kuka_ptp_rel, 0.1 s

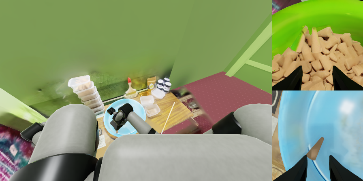R joints 13 -11 -53 -97 1 84 7, 321 202 390, 8 35 -93, 74 -64 -18, 27. L joints 12 14 65 -98 16 78 -2, 244 603 378, 17 34 -93, 88 -47 -1, 38. Torso joints 273. Base. Camera 64 59 1003, 71 1 -71, 0 -100 -1

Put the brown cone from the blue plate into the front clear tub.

R: PTP_REL {A1 -0.13, A2 -0.04, A3 0.01, A4 0.47, A5 0.84, A6 -0.35, A7 0.96}
R: GRIP(27.5)
L: PTP_REL {A1 -0.02, A2 0.04, A3 0.00, A4 0.21, A5 0.00, A6 -0.11, A7 0.00}
L: GRIP(38.0)
